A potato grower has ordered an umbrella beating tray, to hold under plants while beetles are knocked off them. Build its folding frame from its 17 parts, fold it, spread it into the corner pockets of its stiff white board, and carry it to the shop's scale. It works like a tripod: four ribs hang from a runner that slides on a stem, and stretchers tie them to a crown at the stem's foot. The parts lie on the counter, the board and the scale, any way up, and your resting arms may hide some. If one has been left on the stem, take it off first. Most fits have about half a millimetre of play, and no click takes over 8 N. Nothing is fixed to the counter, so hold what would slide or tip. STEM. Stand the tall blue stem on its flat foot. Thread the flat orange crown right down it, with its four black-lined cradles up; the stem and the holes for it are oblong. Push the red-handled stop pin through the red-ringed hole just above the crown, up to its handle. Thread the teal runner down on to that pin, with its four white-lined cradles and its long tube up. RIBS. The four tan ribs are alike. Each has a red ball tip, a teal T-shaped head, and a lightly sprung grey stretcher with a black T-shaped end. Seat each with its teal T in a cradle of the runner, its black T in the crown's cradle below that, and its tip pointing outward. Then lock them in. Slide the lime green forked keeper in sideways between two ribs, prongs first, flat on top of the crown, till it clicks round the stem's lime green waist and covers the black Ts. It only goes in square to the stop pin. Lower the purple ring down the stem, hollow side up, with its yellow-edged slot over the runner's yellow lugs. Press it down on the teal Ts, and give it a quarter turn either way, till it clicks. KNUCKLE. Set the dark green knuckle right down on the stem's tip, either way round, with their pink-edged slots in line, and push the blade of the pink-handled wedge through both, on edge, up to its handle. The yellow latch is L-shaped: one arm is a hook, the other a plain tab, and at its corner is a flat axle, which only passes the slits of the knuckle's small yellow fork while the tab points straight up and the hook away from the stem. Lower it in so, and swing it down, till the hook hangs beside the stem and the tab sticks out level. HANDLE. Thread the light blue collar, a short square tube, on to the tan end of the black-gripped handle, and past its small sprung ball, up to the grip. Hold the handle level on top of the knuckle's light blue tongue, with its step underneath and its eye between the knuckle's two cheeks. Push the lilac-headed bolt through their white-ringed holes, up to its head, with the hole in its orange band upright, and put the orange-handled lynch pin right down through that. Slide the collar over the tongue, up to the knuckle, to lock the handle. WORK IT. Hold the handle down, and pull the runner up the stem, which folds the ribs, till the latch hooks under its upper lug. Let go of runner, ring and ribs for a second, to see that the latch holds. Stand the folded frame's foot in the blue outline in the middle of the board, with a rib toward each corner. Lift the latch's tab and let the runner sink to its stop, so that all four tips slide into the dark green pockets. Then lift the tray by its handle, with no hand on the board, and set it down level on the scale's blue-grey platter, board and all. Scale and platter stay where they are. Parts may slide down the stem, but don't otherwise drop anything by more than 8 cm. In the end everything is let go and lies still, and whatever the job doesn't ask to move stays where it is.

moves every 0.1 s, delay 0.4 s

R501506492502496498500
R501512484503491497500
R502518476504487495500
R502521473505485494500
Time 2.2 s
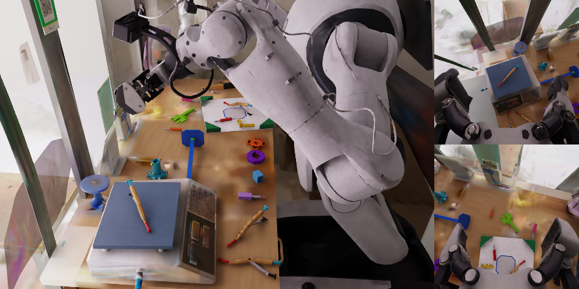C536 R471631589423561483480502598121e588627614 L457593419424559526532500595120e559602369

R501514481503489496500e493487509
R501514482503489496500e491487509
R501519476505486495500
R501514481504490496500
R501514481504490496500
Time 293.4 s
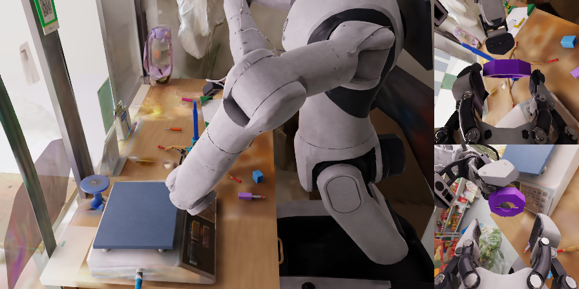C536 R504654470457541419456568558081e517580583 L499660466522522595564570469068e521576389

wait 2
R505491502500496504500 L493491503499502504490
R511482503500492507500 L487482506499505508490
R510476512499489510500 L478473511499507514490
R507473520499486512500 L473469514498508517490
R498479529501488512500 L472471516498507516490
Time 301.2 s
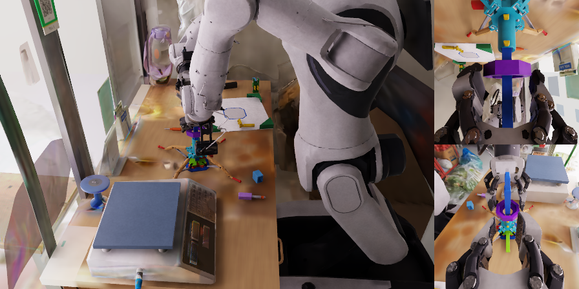C536 R480654525518526405402500481032e523582595 L482674511489578561402500482067e509552446

L501508500
L500505500
L500503500
hold
hold
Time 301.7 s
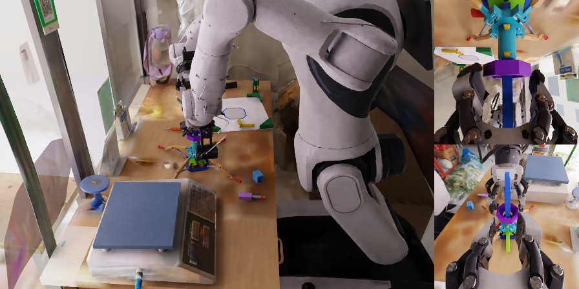C536 R480654525518526405402500481032e523582595 L482678511489578561402500482067e509554448

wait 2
L500503500499500501490
L500505500
L500507500
L500507500
L500504500
L500504500
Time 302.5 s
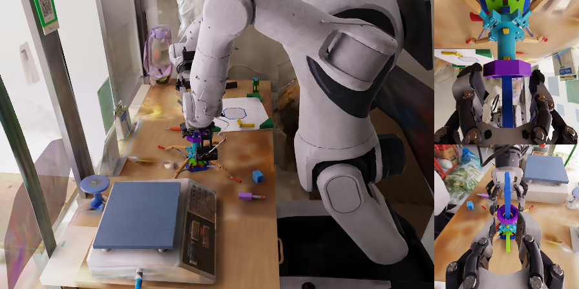C536 R480654525518526405402500481032e523582595 L482679511488578561402499482067e508556449

L500506500
L500504500
hold
hold
hold
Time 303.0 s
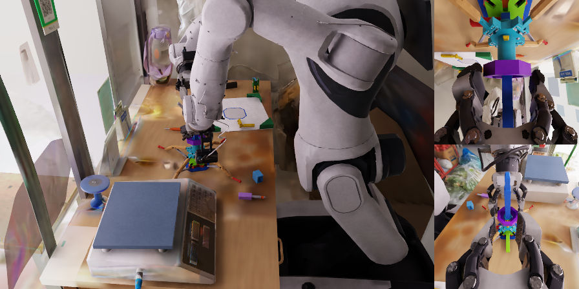C536 R480654525518526405402500481032e523582595 L482682511488579561402499482067e508558450

hold
L500507500
L500513500
L500516500
L500514500
L500510500
L500507500
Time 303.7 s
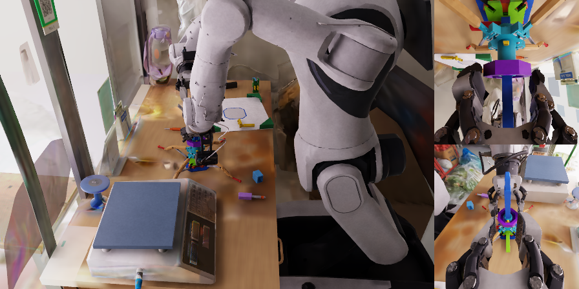C536 R480654525518526405402500481032e523582595 L482684511488579561402499482067e507560450

L500507500
L500505500
L500504500
L500505500
L500504500
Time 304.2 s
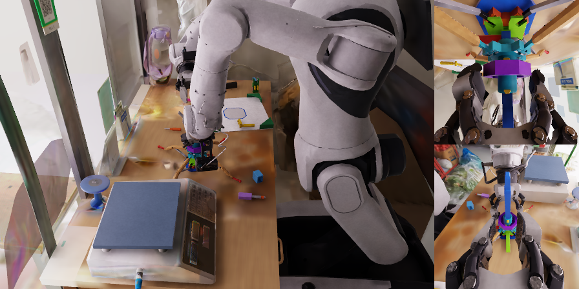C536 R480654525518526405402500481032e523582595 L482690511488579561402499482067e506565451

L500505500
L500506500
L500504500
L500503500
L500503500
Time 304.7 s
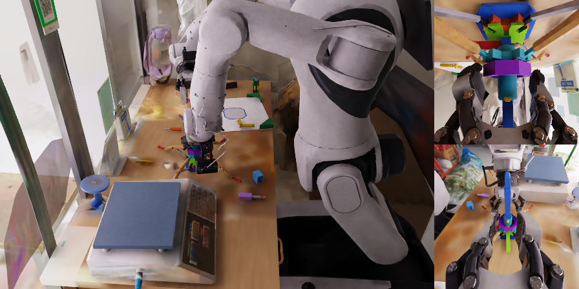C536 R480654525518526405402500481032e523582595 L482692511488579561402499482067e506567451

L500503500
L500503500
L500503500
L500503500
L500503500
L500503500
L500503500
L500503500
L500503500
L500503500
L500503500
R502503489 L500503500
R503506478 L500503500
R506507471 L500503500
R507508473 L500503500
R506507477500498500500 L500503500
R504504486 L500503500
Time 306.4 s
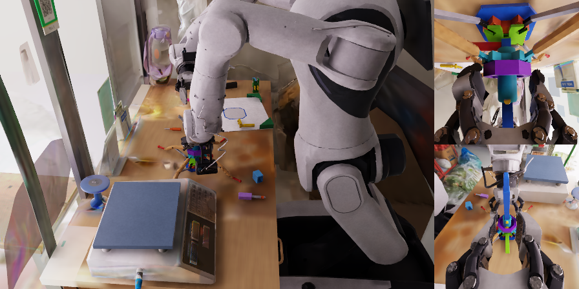C536 R480655523517526405402500482032e523582595 L482692511489578561402499483067e506568451

R503503489 L500503500
R502504489 L500503500
R504504488 L500503500
R503503492 L500503500
R502502493 L500503500
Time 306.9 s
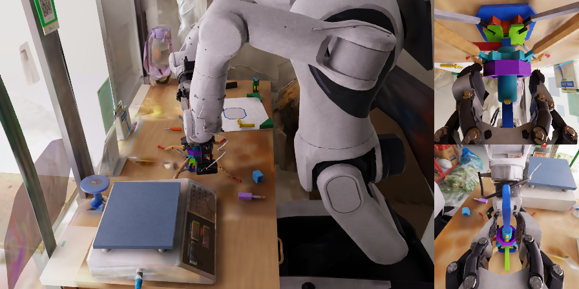C536 R482658512519526405402499480032e520583591 L482692511489578561402499483067e506568451

R502502493 L500503500
R502503493 L500503500
R502503494e496499493 L500503500
R502503494e496498492 L500503500
R502502497 L500503500
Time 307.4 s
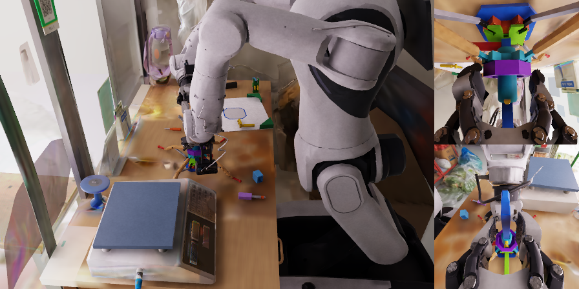C536 R482659508519526405402499480032e519583589 L482692511489578561402499483067e506568451

R501500499500500499468 L500503500
R500500500500500500468 L500503500
R500500500500500500482 L500503500
R501500500500500500485 L501503500
R501500500500500500485 L501503500
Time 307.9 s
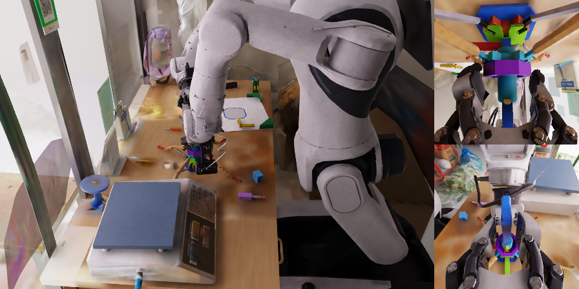C536 R483660505519526405402500480025e518583587 L482692511489578561402499483067e506568451

R500500500500500500485 L501503500
R500501500 L500503500
L500503500
L501503499
L501503500
L501503500
L501503500
L501503499
L501503499
L501503500
L501503500
L501503500
L501503499
L501503499
L501503500
L501503500
L500503499499492500490
L500503499499484500490
L500503500499481500490
L500503499499481500490
L500502499500482500490
L500502499500482500490
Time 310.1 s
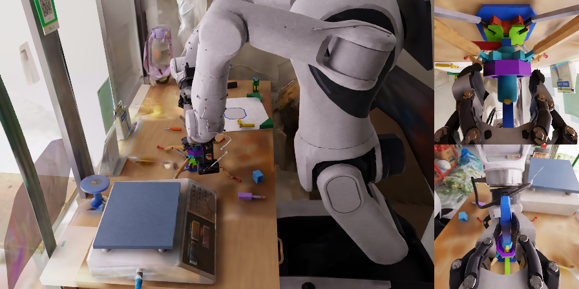C536 R483660505519526405402500481015e518583587 L482692511484578560403499475067e506568451

L500502499500481499490
L500502500500481499490
L500502499500481500490
L500502499500481500490
L500502499500482499490
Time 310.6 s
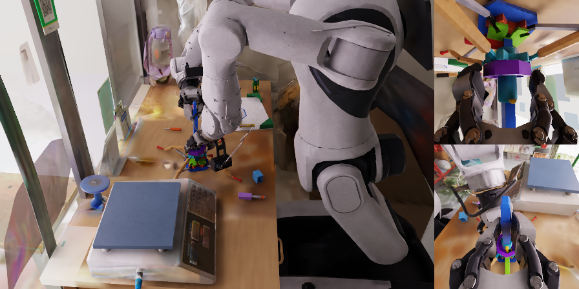C536 R483660505519526405402500481015e518583587 L481692511464579551417499444067e505569449

L500502499500482499490
L500502499500481499490
L500503499500481499490
L500503499500481499490
L500503499501481499490
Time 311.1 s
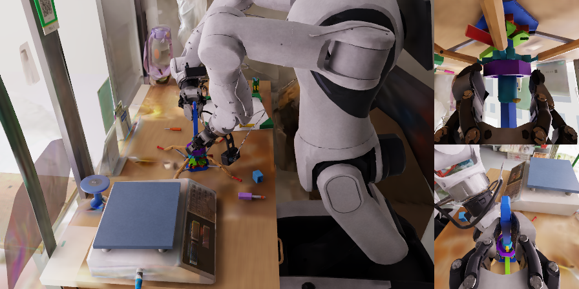C536 R483660505519526405402500481015e518583587 L481692510449579535441498419067e504576447

L500503498501481500490e503510514
L500503498500481500490e504505520
L500502498499483500490
L500502498500482499490
L500503499500481499490e505507517
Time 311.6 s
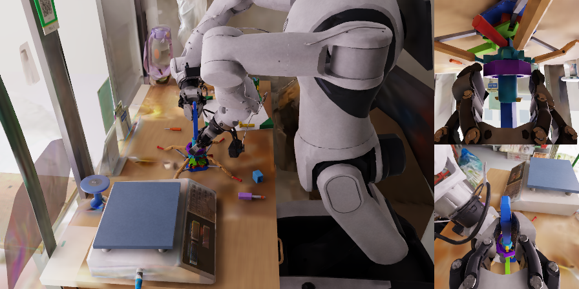C536 R483660505519526405402500481015e518583587 L480692509440579516472499404067e504585447

L500503499500481499490e506504521
L500502498500482500490
L501502498500482500490
L500503499500489500490
L500503499500497499490
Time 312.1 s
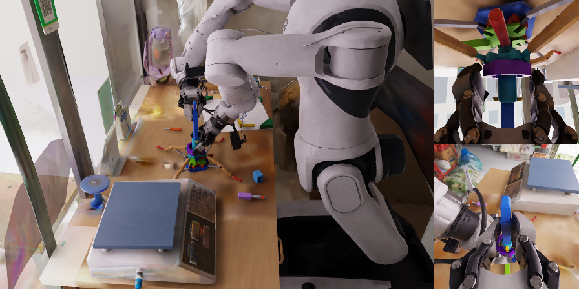C536 R483660505519526405402500481015e518583587 L480692509439579495506499400067e507589456

L501503499
L501503499
L501503499
L501503499
L501503499
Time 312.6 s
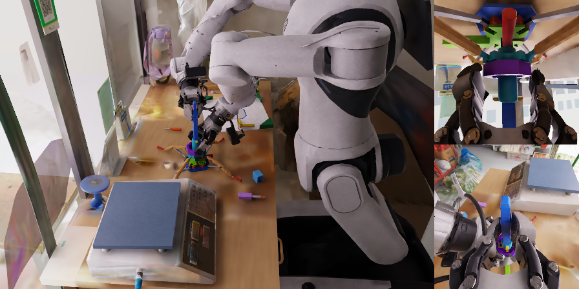C536 R483660505519526405402500481015e518583587 L480692508440578484525499403067e509592460

L501503499
L501503499
L501503499
L501503499
L501503499
L501503499
L501503499500499499516
L501503499500499499516
L501502499500500500512
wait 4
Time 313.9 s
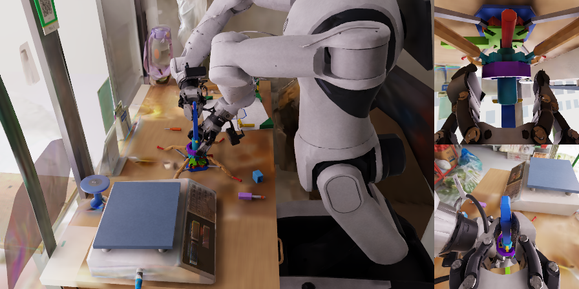C536 R483660505519526405402500481015e518583587 L480693508441579483525499403080e509592460

R500501500500500500516 L505494501
R500501500500500500516 L509488502
R499498505500500500513 L512481506
R496494510 L513479506e501476510
R496494511 L512480506e502474513
R496495507 L504487504
R496494508 L499495501
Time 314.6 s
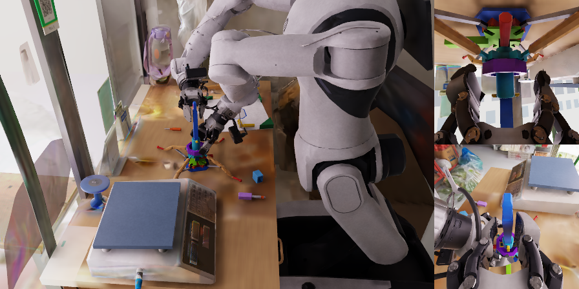C536 R484661505519526405402500480028e518584587 L483690508441579483525498403081e509590461

R496494511
R495494512
R495495509 Le502493504
R496495507 Le502492505
R497495507 L499498500
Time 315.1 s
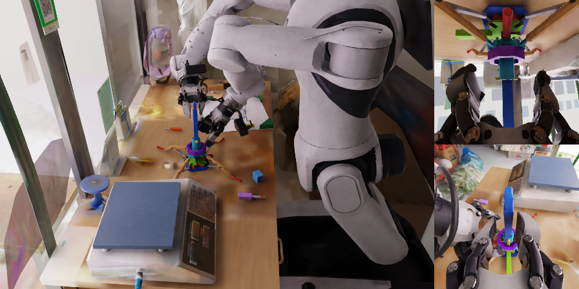C536 R483659510519526406402500480030e519583588 L487685510441579483525499403081e509583464

R496495507
R496495506
R497495506
R497496504
R497497502
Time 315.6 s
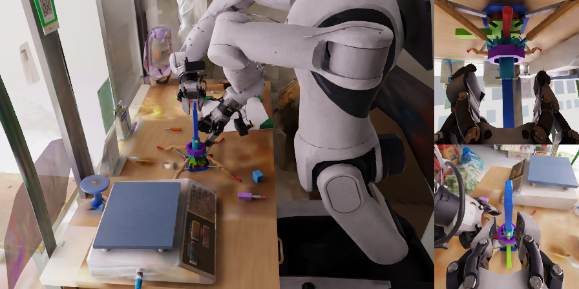C536 R482658514519526406402500480030e520582590 L487684510440579484525499403081e509582465

R498497500
R499497500
R499497500
R499497500
R499498500
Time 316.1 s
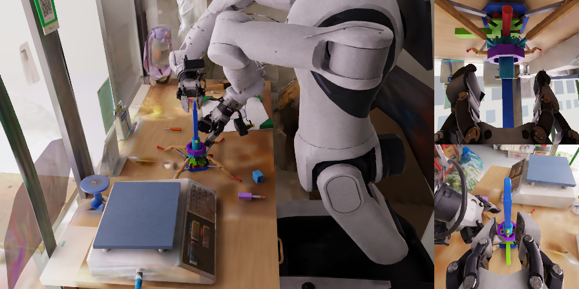C536 R481658516519526405402500480030e520582590 L487684510440579483525499403081e509581465

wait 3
L506493502503501496500
L512485504506502493500
L516475504509503491500
L520471503510504489500
L515476502508503492500
L514476498507503492500
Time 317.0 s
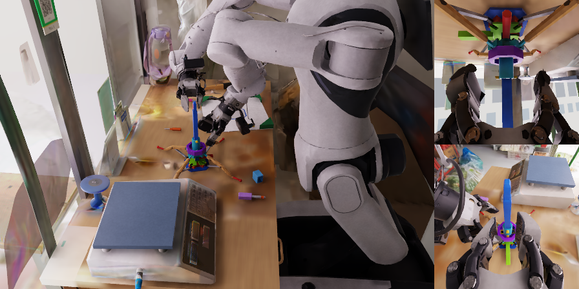C536 R481657516519526405402500480030e520582591 L489683510444581486524500403081e509579463

L518473495508504490500e498471468
L514473495508503491500e501471471
L509475486507500492500
L508477476506498490500
L507479475505498490500
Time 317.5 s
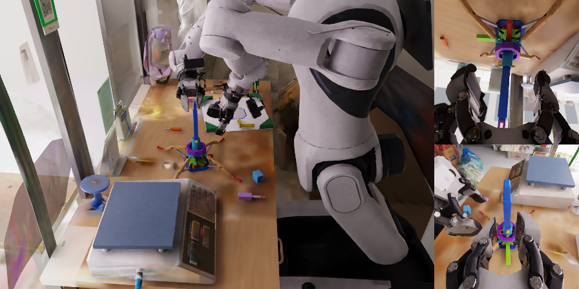C536 R481657516519526405402500480030e520582591 L499671510459591502519510402081e505569448

R500500500500500500505 L501485473506494490500e510483456
R500500500500500500505 L496490468507490489500e513485453
L493494476504492494500
L493497479504491494500
L494498475506488491500
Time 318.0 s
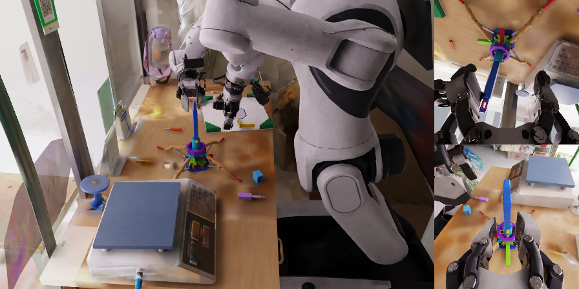C536 R481657516519526405402500480031e520582591 L505661501477596512523518404081e507559428

R500500500500500500507 L489499471507485491500e516500460
R500500500500500500507 L490500474508485491500e517500465
R500500500500500500507 L488500476508485492500
L488501477509485492500
L488501479510485492500
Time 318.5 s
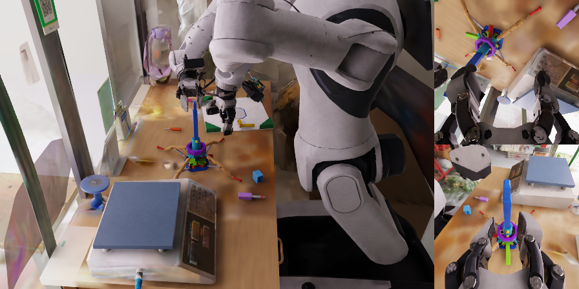C536 R481657516519526405402500480036e520582591 L503658488489597520543522413081e513557409

Re498498496 L488502480510485492500
Re498498496 L488501482510485492500e518507477
L489501483510485492500e518507479
L488501484511486492500
L489501486512487492500
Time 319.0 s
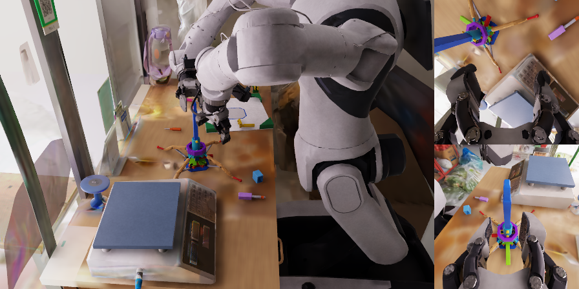C536 R481657516519526405402500481044e520582590 L498658478498594534567527431081e522560391

L489502487512488493500
L490501488513488493500
L491502490514489492500
L492502492514490492500
L492503494514490492500
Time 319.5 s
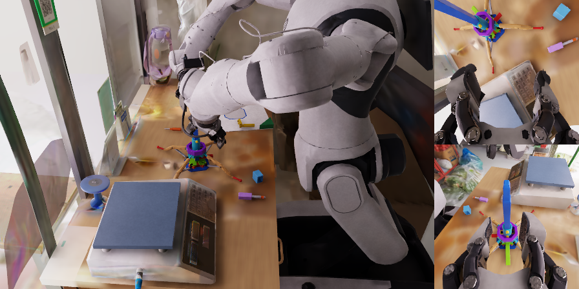C536 R481657516519526405402500480044e520581590 L494658471501585553585527455081e531565381

L493503495514490492500
L494503496514491493500
L495503498515492493500
L496504499516493493500
L496505500516494493500
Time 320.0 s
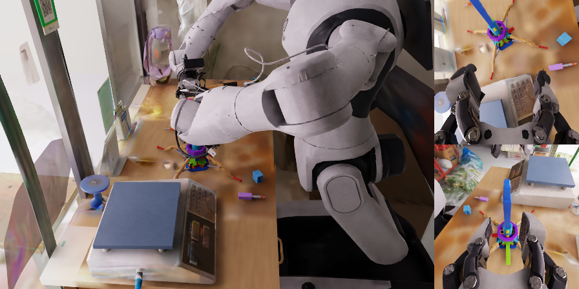C536 R481657516519526405402500480044e520581590 L490658469501567574595523478081e536571376

L497505502515494493500
L497505503515494493500
L498506504516495493500
L498507505516495493500
L499508506516495494500
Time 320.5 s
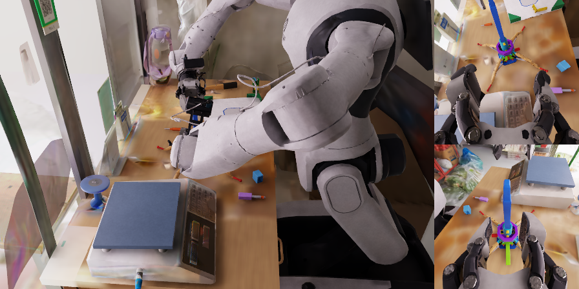C536 R481657516519526405402500480044e520581590 L488657470498542591599515496081e536578376

L500508506516495494500
R506503512503500500500 L500507503509497496500
R512506525507501501500 L500505500
R516508533509501501500
R517506533509500501500
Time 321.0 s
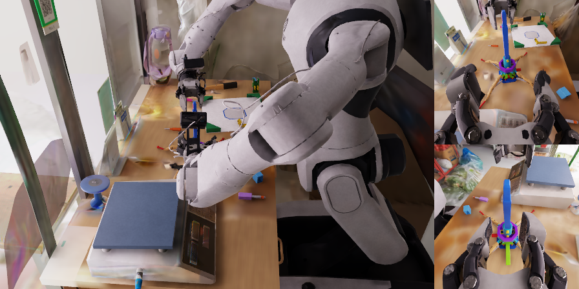C536 R481657516519526405402500480044e520581590 L486658474492513599600503508081e531587380

R516506532509501501500
R510504521506501501500
R511504521506500501500
R515506527508500501500
R517507533509501501500
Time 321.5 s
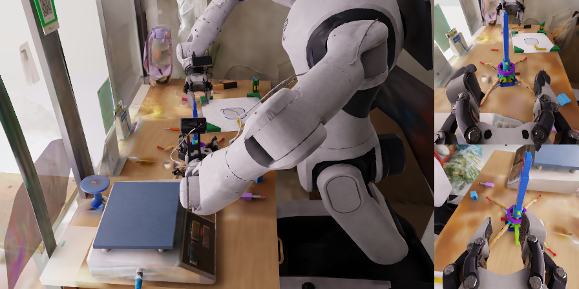C536 R488660529518538409402501481044e525574597 L487659475491508599600500509081e529590381

R511504521506501501500
R510504521506500501500
R514506528508500501500
R515507532508501501500e519491516
R511504521505501501500e515495512
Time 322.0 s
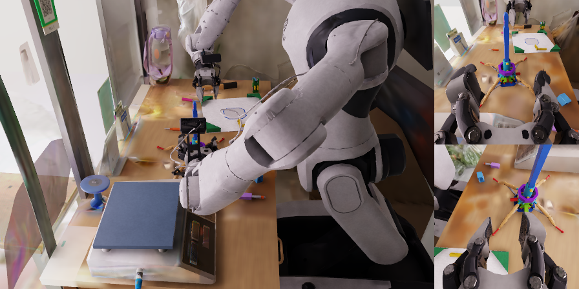C536 R494663541516550415402501483044e531568603 L486659474490508599600500510081e529590381

R509503516505501501500
R509503516505500501500
R509503516504500500500
R507503513504500500500
R506503510503500500500
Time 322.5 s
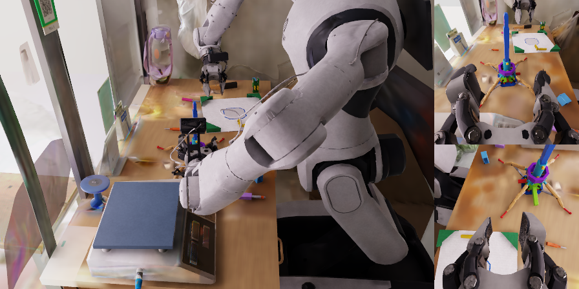C536 R500666553514559421401501484044e537564608 L486659474490508599600500510081e529590381

R505502508502500500500
R504502507
R504502506502500501500
R504502506
R504502506502500500500
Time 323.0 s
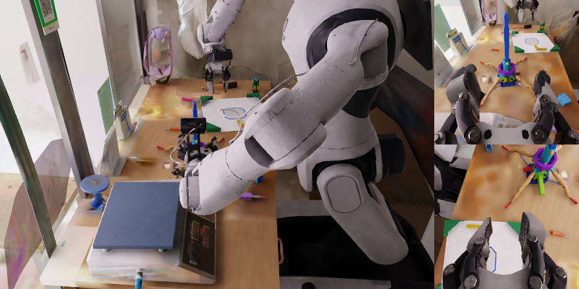C536 R503667560513564425401502484044e541561610 L486659474490508599600500510081e529590381

R503502506
R503501503
R502501501
hold
hold
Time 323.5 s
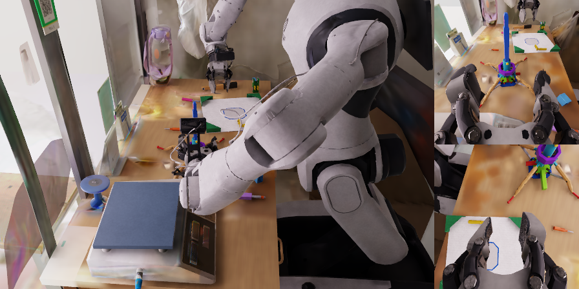C536 R504668563512567426401501485044e542561611 L486659474490508599600500510081e529590381

R507504514505500500500
R513507528508500501500 L499500500
R516507533509501501500
R510504521506501501500 L499499500
R510503521506500501500
R514505528508500501500
